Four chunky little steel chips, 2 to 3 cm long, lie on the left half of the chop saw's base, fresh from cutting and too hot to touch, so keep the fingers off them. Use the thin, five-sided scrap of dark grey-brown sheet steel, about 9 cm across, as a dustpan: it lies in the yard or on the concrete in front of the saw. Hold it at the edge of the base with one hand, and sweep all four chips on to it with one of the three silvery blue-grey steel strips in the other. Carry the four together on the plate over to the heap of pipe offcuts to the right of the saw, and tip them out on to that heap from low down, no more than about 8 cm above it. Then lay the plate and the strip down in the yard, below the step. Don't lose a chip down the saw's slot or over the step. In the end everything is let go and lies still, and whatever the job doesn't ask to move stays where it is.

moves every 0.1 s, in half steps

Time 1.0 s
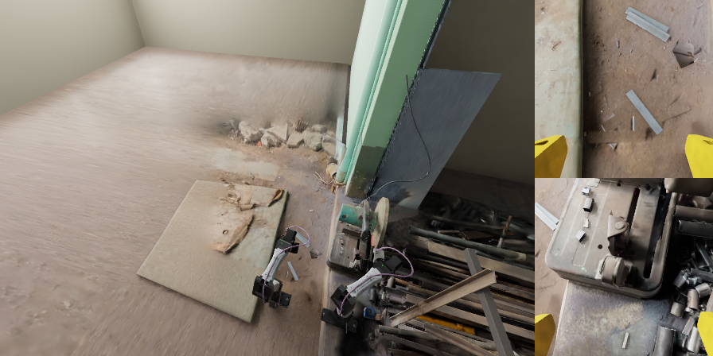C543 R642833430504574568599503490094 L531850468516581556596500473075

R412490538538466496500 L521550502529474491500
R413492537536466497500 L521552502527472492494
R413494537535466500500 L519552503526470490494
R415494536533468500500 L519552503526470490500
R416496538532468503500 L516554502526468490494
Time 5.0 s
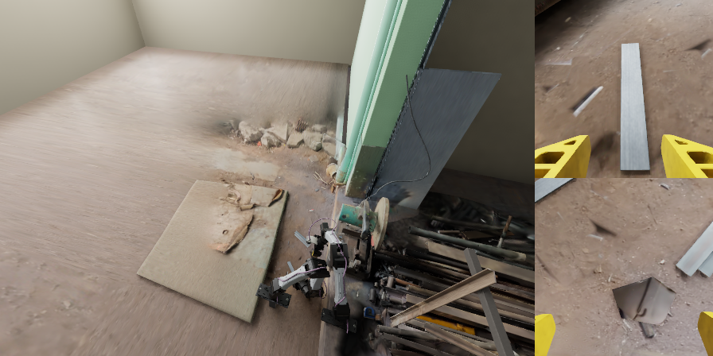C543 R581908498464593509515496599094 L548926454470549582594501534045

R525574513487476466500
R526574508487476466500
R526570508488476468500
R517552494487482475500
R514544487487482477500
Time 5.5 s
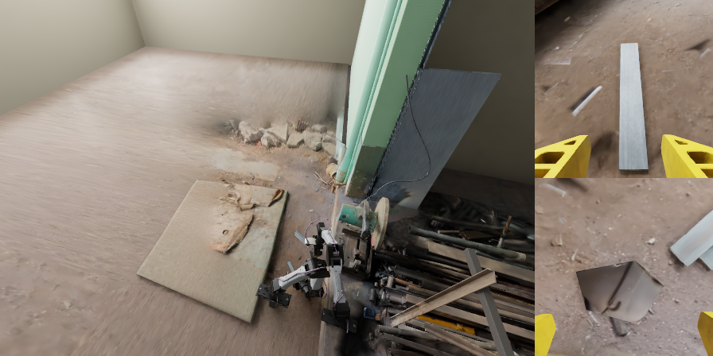C543 R586921504480598505503496600094 L548926454470549582594501534045

R513538485487484477500
R511538491490484478500
R508538488489486481500
R507536481488486483500
R505530482489488485500
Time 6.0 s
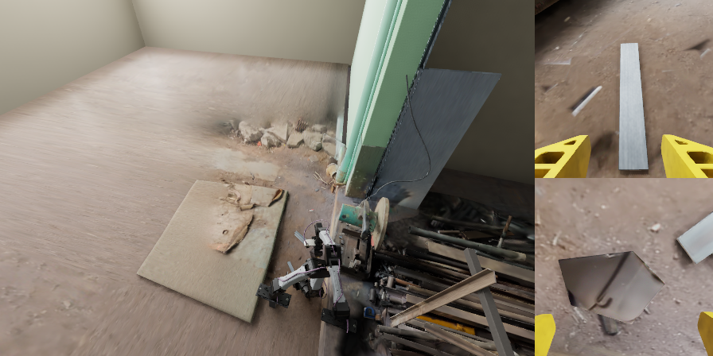C543 R589926506491600504496496600094 L548926454470549582594501534045

R503522483489490490500
R501520482491490489500
R500522480490490487500
R499526478489488485500
R497528479490490487500
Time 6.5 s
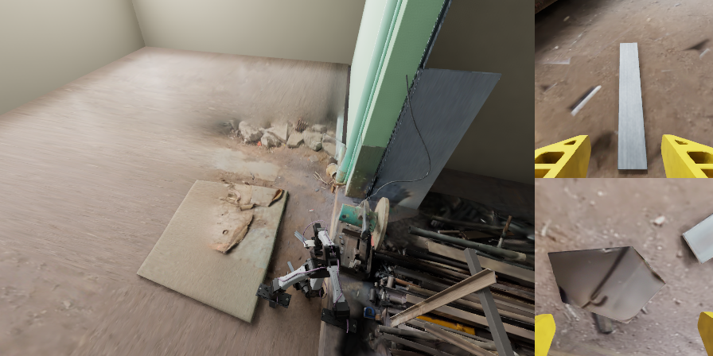C543 R590929507498600504492496600094 L549927454470549582594500534045

R497524479490492492500
R499516478491494495500
R500512480492496497500
R498512481490496498500
R498510481490496498500
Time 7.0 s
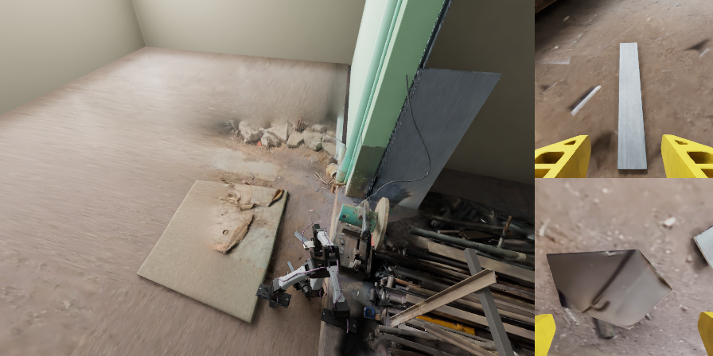C543 R590930506500600503490497599094 L549927454470549582594500534045

R497508484492496497500
R497508484493498499500
R497506488
R499504492
R500504496
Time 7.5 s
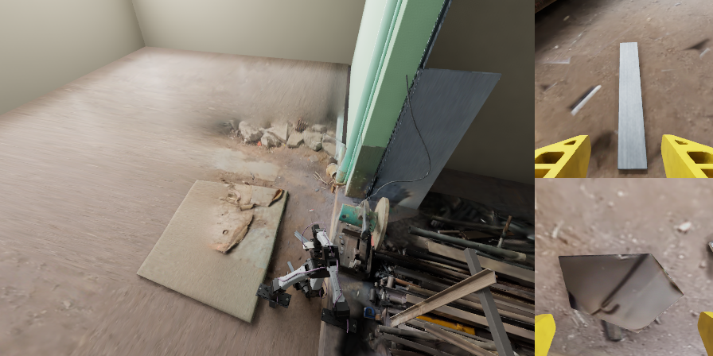C543 R589931504501600499489501599094 L549927454470550582594500534045

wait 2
R500494504
R501494506
R501494506
R500494504
R500494504
R500496504
R500496504
R496500506 L499512507
R493504510 L498522514
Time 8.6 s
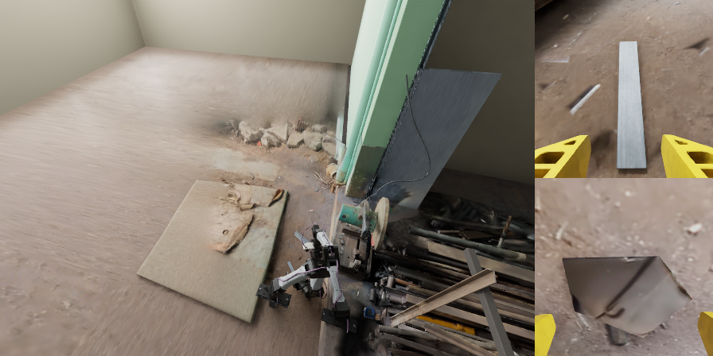C543 R589932504501600499489502599094 L549927454470550581594500534045

R492508510 L499528518
R492512506 L501520517
R492520493 L507514515
R492526488 L508512512
R492526488 L506514513
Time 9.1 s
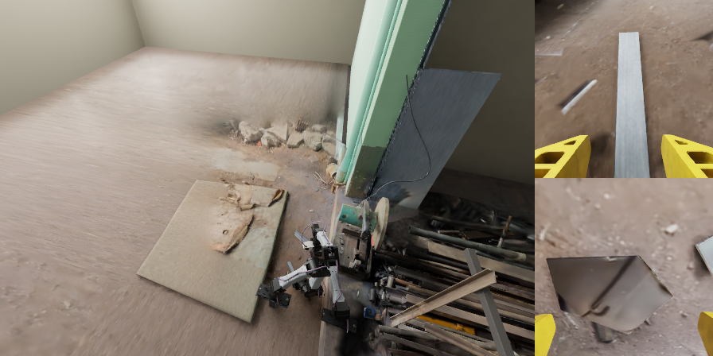C543 R589931506501600501488499599094 L548932456470551581594500535045

R493524490 L504514514
R494520492 L506512513
R494520492 L506512513
R494518492 L505506511
R495516489 L504500509
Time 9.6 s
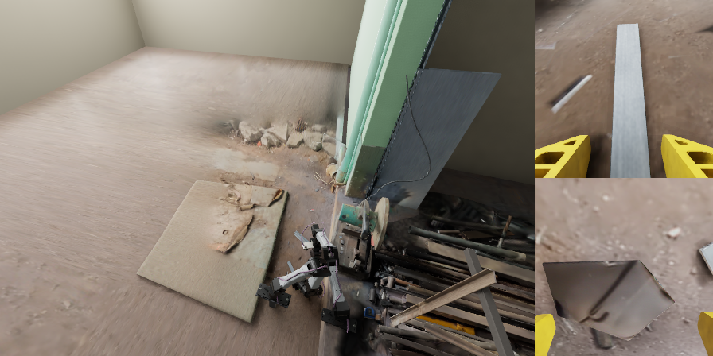C543 R589932507501600501488499599094 L548935458470551580594500535045

R495516489 L503496507
R495516489 L502496505
R495516489 L502496505
R496516491 L502496505
R497514493 L502498505
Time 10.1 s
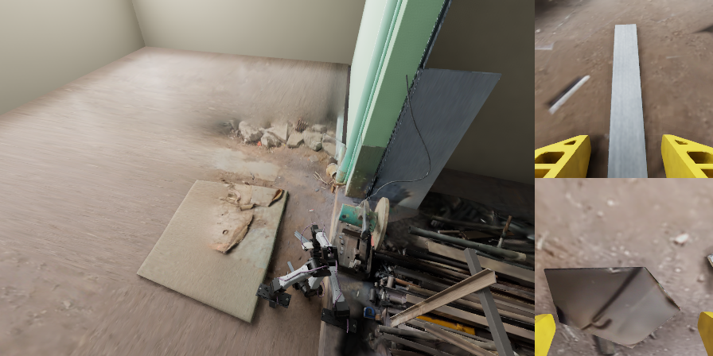C543 R588934506501600500488500599094 L548935458470551581594500534045

R498506496 L500496504
L500498504
R500492504
R501494502
hold
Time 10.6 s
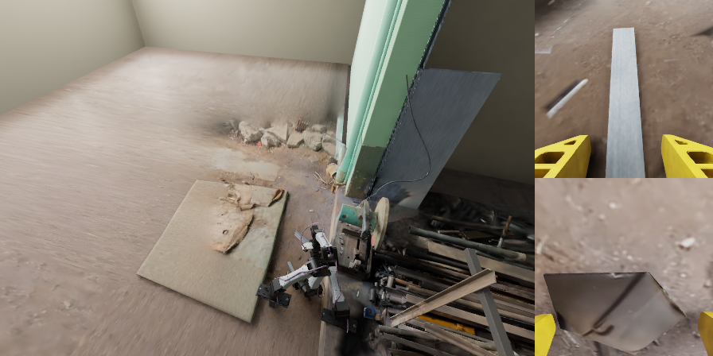C543 R588935505501600499489501599094 L548935458471550582594500534045

hold
hold
R500492500
R500488500
R500490500
R500490500
R499494503
R499500503
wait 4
R499496503504500500500
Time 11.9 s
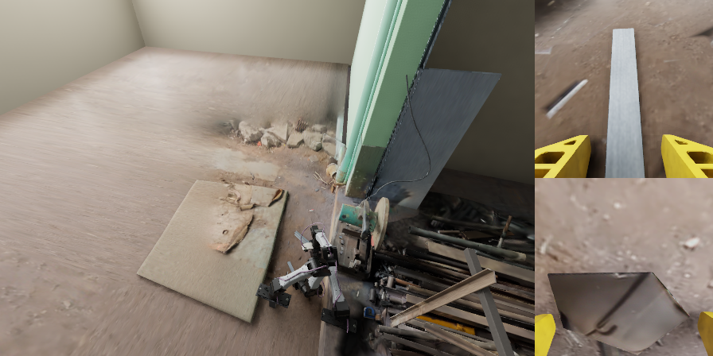C543 R588935505501600498489502599094 L548935459471550582594500534045

R499496503
R500490504507500501500
R500490504507498501500
R498490505507498501500
R500488504
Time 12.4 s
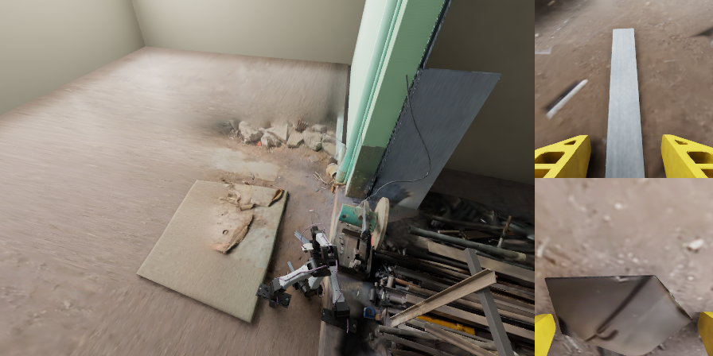C543 R588936505501600501489499599094 L548935459471550582594500534045

R500488504
R500488504
R500488504
R499488503
R500488504
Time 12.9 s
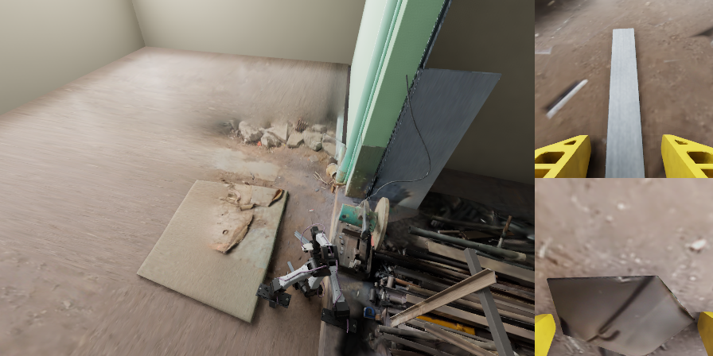C543 R588936504501600501489499599094 L548935459471550582594500534045

R498488505
R499490507
R499490507
R499492507
R500496504
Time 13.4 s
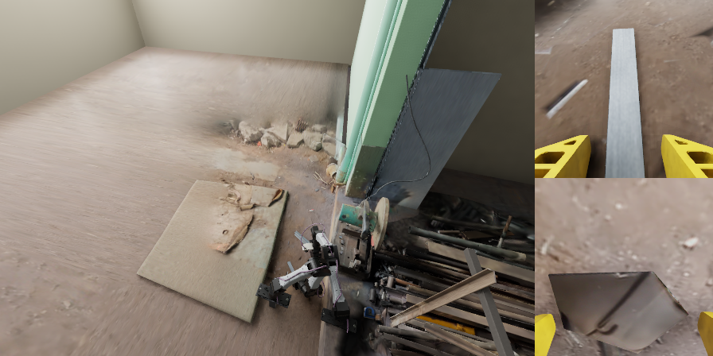C543 R588934505500600502488498599094 L548935459471550582594500534045

hold
hold
R499508498497500499500 L499500498497500499500
R502516495 L499498498495500498500
R501526488493500499500 L502498499492500497500
R502538479490500498500 L504500498491498495500
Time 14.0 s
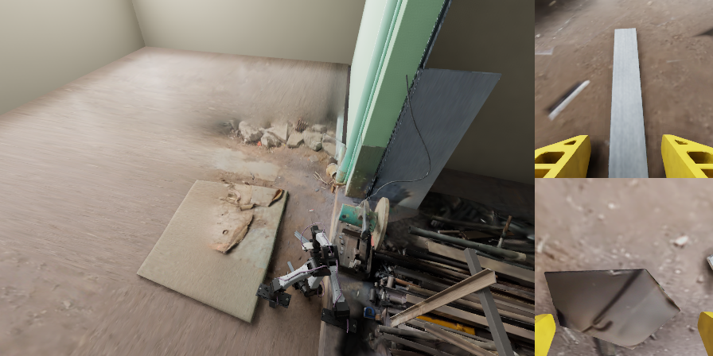C543 R588933506500600503488497599094 L548935459470550581594501534045

R502538479490500498500 L508500499490498493500
R503540477488500499500 L512502497490500493500
R503540477488500499476 L512506497492500493500
R503540477488500499476 L512510497492500493500
R502542475488500499487 L512512497492500493500
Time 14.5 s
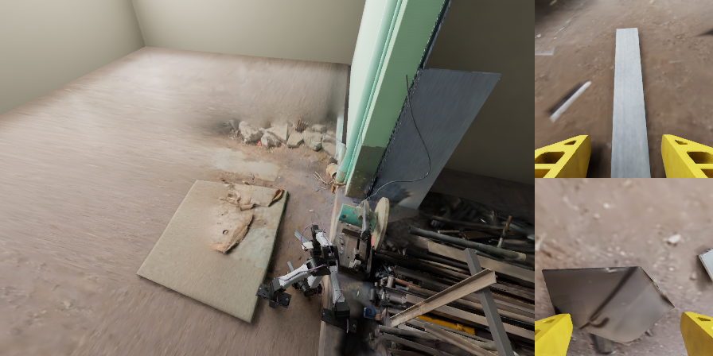C543 R588933506500600504488497599071 L547935459470551581594501534045

R502544475488500499500 L512512497492500493500
R502542475488500499500 L511512495492500493463
R503530481491500500500 L508512494492500493463
R502524484493500499500 L506510493491500495482
R502524484 L506510493491498495485
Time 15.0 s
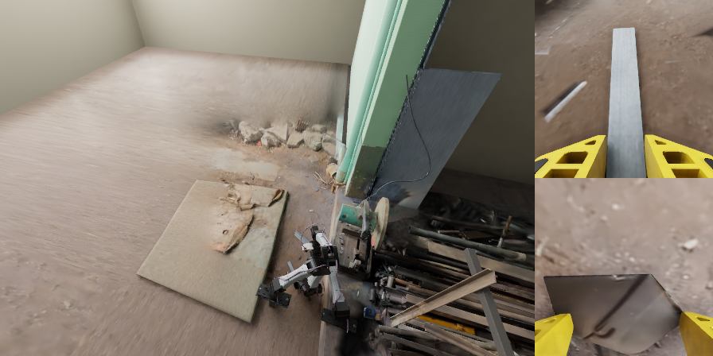C543 R588935505501600501488499599070 L548935459471551581594500534024

R502522484 L506500493491498495485
R502522486 L506488493494498496485
R502522486 L505462496494500496490
R502522486 L504438498494500496490
R501522487 L501416506497504499490
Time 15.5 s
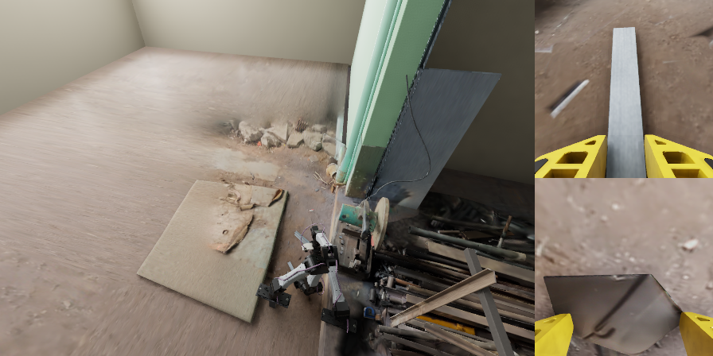C543 R588935505501600501488499599070 L549931458473557578594498534024

R502520486 L497400517503510503490
R502522486 L490414518506512508490
R500500496500500500500 L487408525507522510490
R499478503503500501500 L489402534507532510490
R500466496503514501500 L485392531508540507490
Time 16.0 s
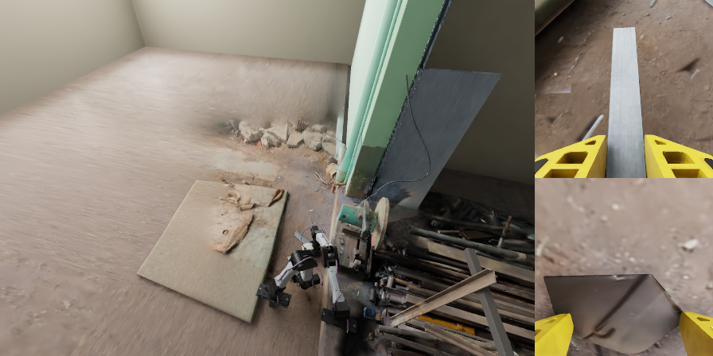C543 R588935505501600501488499599070 L544914461480559578597500525024

R502456490503530501500 L490392526510546507490
R501454488503532501500 L502416519510542507490
R497436469502542499500 L495418524509544509490
R491416451502550499500 L488412532507548510490
R484396439502556499500 L479408551507554510490
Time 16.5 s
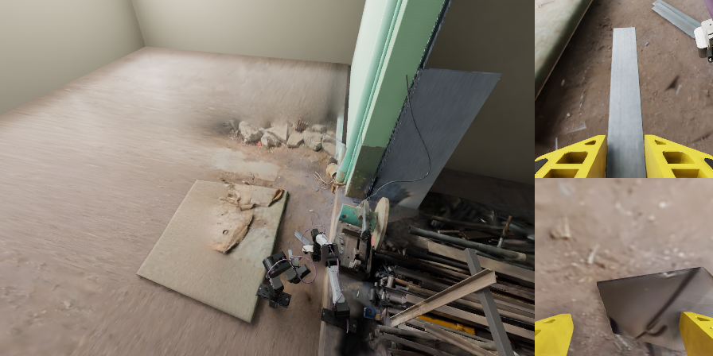C543 R587934494501600493508507599070 L538898465500559581600500500024

R476380456513560499500 L485408564509560511490
R471366485523560498500 L491432572506564517490
R472362495528560498500 L501452570503570521490
R478382514529548500500 L518464554503562516490
R482392504526548499500 L533452564510564507490
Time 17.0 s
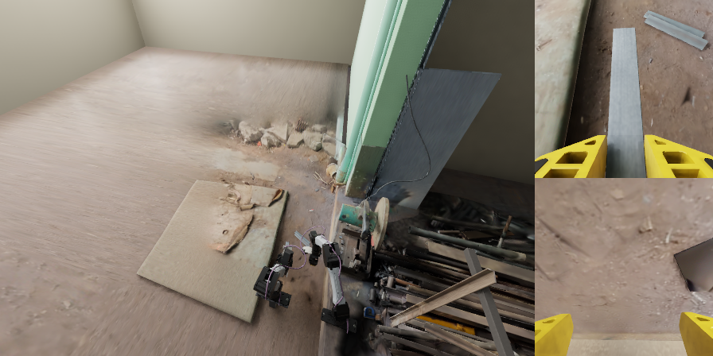C543 R582921481502600491538507592070 L529892476515564575597506475024

R481396493524550500500 L536438580515566500490
R483402492522544499500 L529432584520554495490
R480390496524544500500 L527426593526554495490
R480386494524548500500 L531424598529558496490
R487396491522542499500 L525428590527550497490
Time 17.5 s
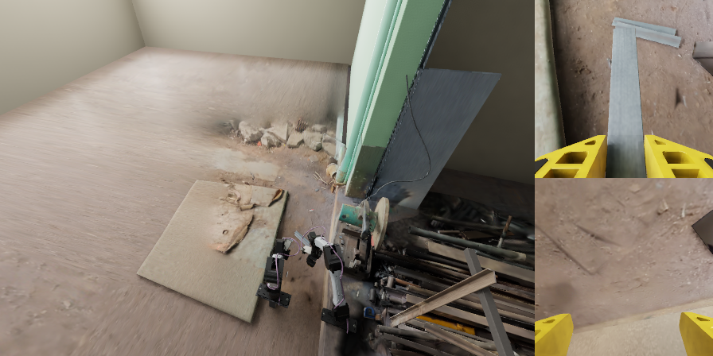C543 R579912474502600492559505580070 L529890489535567566586505449024

R486394484520544500500 L521426596528550498490
R489394476520548500500 L522430593525552497490
R493404479517542499500 L520442579521546497490
R495398474517546499500 L518444580520546500490
R498396470518548501500 L526444576518550501490
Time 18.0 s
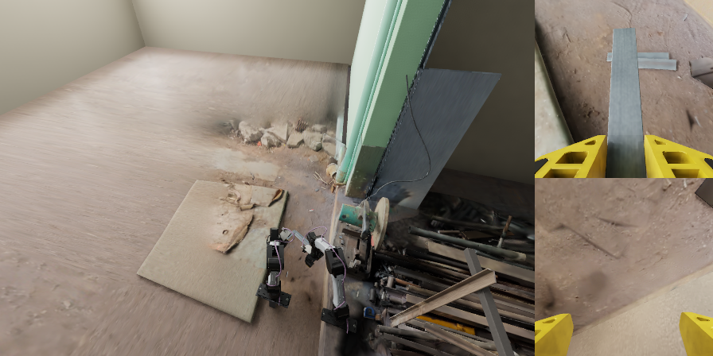C543 R576902466502600493577503564070 L530883504551563558570508429024

R502406471515542500500 L524448568515544500490
R507402466517544499500 L530446567515544500490
R509404465518548501500 L539446562513546499490
R511414466515542500500 L538452555511542500490
R519414465515544500500 L551450549513544499490
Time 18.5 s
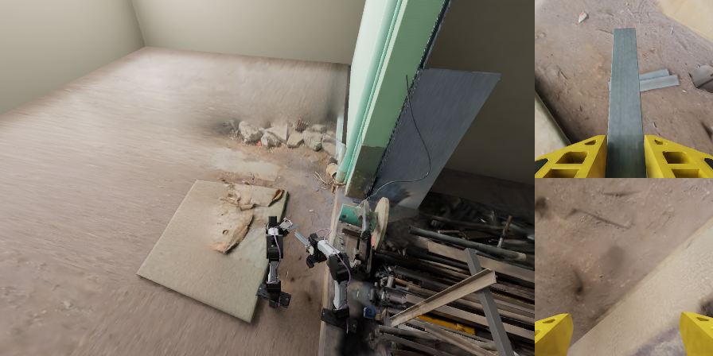C543 R578892457502600493590501544070 L533877519563562547551512415024

R527416462518546501500 L566450538510546498490
R529426463515540500500 L564456530507540497490
R542426466517544499500 L579456519507544497490
R554432469518548501500 L586458510507546497490
R556444473515544500500 L578462507507540497490
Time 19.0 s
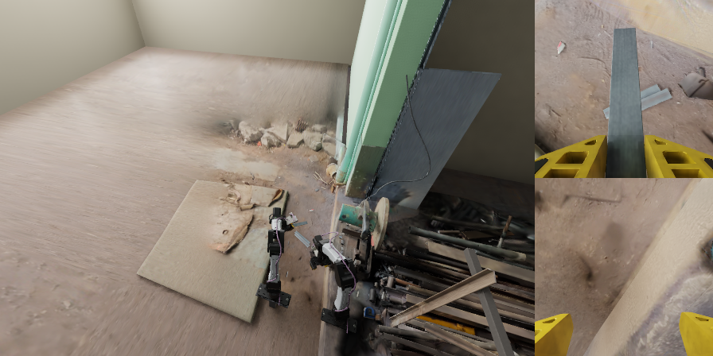C543 R583885448502600493598500522070 L544872525571563532528516405023

R564450476517544499500 L583464500507542497490
R568456480517546499500 L588466491506542495490
R561462485517540499500 L579468495506538495490
R568466491519542498500 L585468488506540493490
R573472496519542498500 L587470485506544493490
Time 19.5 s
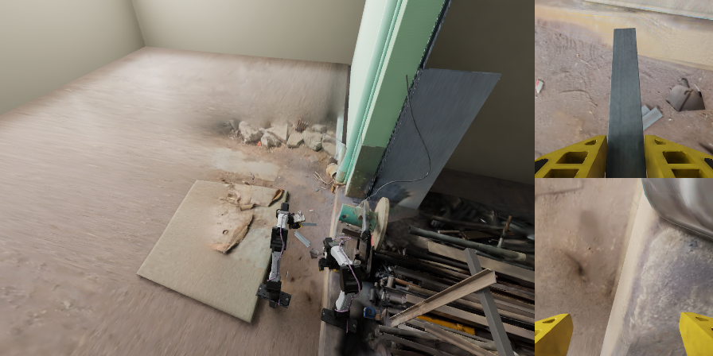C543 R595883443501600492600499497070 L558869525576564516505518402023

R565474499519538498500 L577472485506538493490
R568478509521540497500 L585474479506540493490
R566482516523542496500 L588476471504542494490
R557482520523536496500 L578476478504538494490
R548480524522530495500 L583480474503536492490
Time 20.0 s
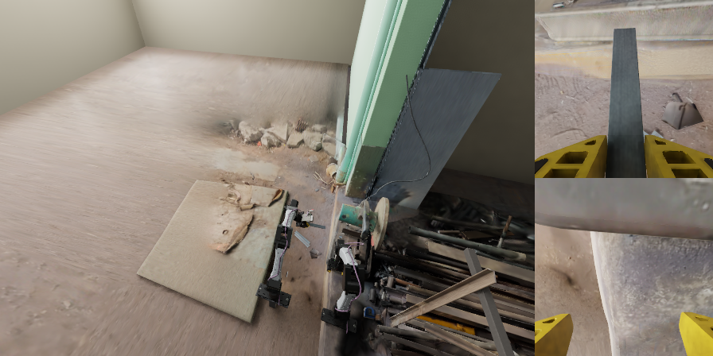C543 R607885441499600491596498473070 L573867524577564500481522404023

R535480530522520495500 L584482467501536493490
R527480530522514495500 L573482472500530491490
R521480528519510494500 L581484470499520492490
R518478525519508494500 L585486468497510493490
R514476522517508494500 L575484477497504493490
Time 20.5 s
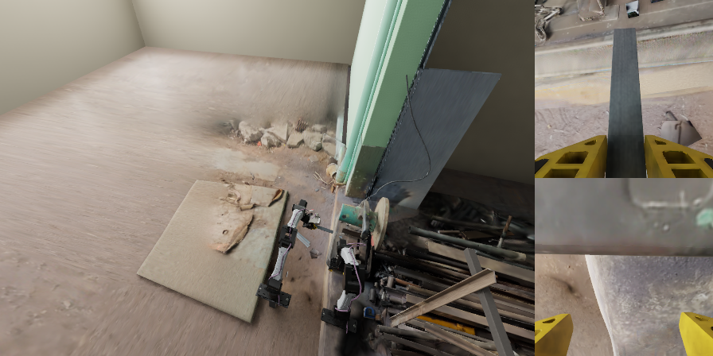C543 R609886442499600493595499468070 L586868519576564489467522408023

R514476522517508494500 L579484484499502492490
R514476520517506494500 L572488494500498491490
R514474520517506494500 L566490501501496493490
R513476518517506494500 L554488504502496495490
R509476516515504495500 L548492505502496495490
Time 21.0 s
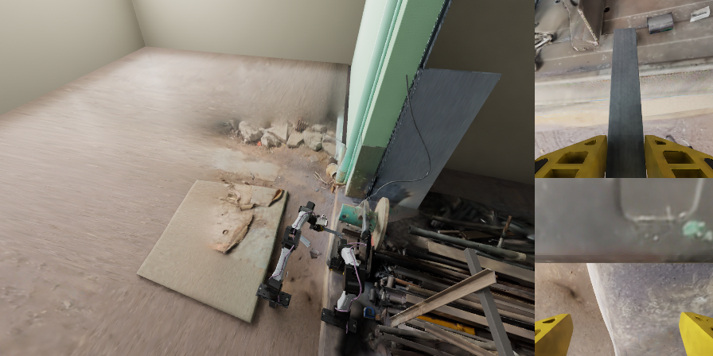C543 R610884444500600497594499466070 L597868515577563486466521408023

R505482511512502497500 L544492509502496495490
R504490505 L542488510505496496490
L540488511505496496490
L537486510505498496490
L533486509505498496490
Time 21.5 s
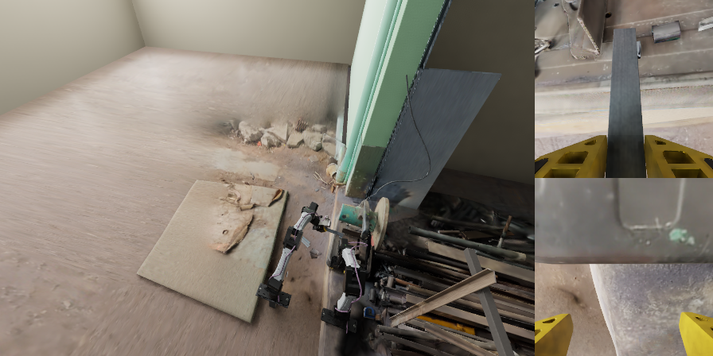C543 R610883445500600501594500465070 L602869514577563486467521408023

L532488512505498496490
L531490510505498496490
L529488511505498496490
L524488509504498494490
L521484508504498494490
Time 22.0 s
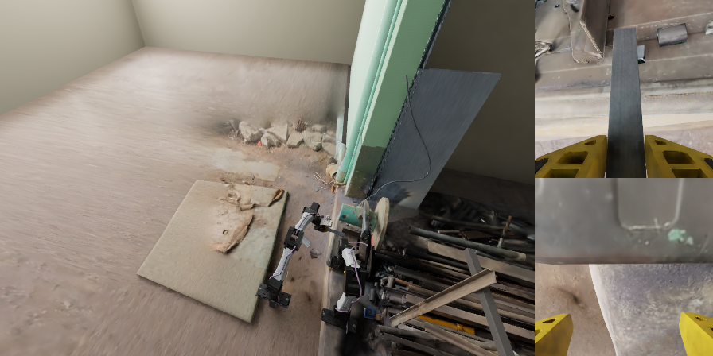C543 R611883445501600501594500465070 L604869515576563487467521408023

L518484510504498494490
L518484510505498496490
L518484510505498496490
L516486506505498496490
L512492503
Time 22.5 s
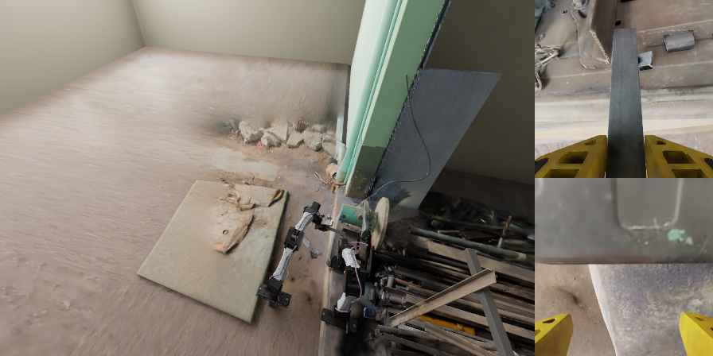C543 R611883445501600501594500465070 L606868516578562488468523408023

L505496502
hold
hold
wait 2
R490494502498484501500 L488498503
R480490505498468501500 L478496505
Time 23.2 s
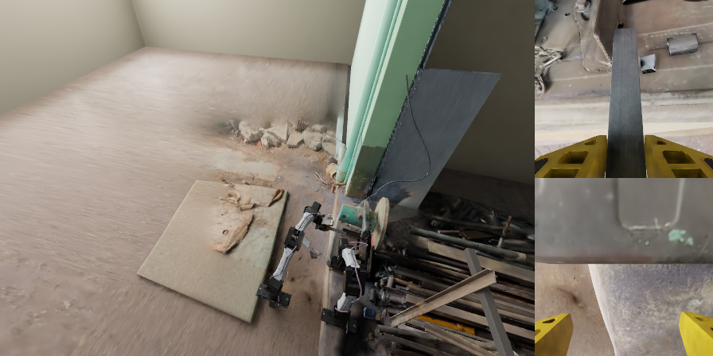C543 R611882445501600501594500467070 L607867516578562489468523408023

R462476524497454499504 L454492514
R448466541497446499500 L432488520
R455474536498458501500 L437486515
R455480531494460501500 L432478515498496496490
R454480525489460500500 L433472513498492495490
